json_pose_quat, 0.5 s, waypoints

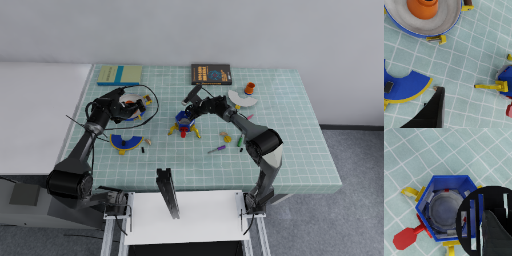R 401 -30 166, 49 38 -79, 76 -63 16, 16. L 331 232 239, 50 -16 -85, 27 -90 33, 91. Camera -194 -8 968, 52 -2 -85, -1 -100 2
{"right": {"position": [0.401, -0.030, 0.166], "rotation": [0.063, -0.846, -0.423, -0.319], "gripper": 0.016}, "left": {"position": [0.331, 0.232, 0.239], "rotation": [0.129, 0.946, 0.176, 0.239], "gripper": 0.091}}

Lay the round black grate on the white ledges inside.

{"right": {"position": [0.396, 0.009, 0.150], "rotation": [0.115, -0.858, -0.442, -0.237], "gripper": 0.000}, "left": {"position": [0.326, 0.248, 0.239], "rotation": [0.109, 0.948, 0.153, 0.258]}}
